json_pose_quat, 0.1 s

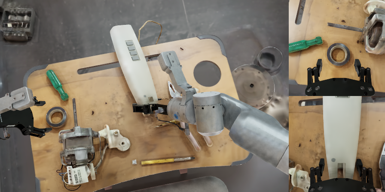R 404 -15 34, 39 43 -81, 14 -90 -41, 69. L 420 270 48, 8 -67 -74, -99 -12 0, 69. Camera 145 47 991, 28 -6 -96, -19 -98 0
{"right": {"position": [0.404, -0.015, 0.034], "rotation": [0.219, -0.952, -0.023, -0.213], "gripper": 0.069}, "left": {"position": [0.420, 0.270, 0.048], "rotation": [0.238, 0.698, -0.620, 0.268], "gripper": 0.069}}

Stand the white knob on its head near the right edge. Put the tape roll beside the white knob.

{"right": {"rotation": [0.218, -0.952, -0.023, -0.212]}, "left": {"position": [0.419, 0.272, 0.048], "rotation": [0.238, 0.699, -0.619, 0.267]}}
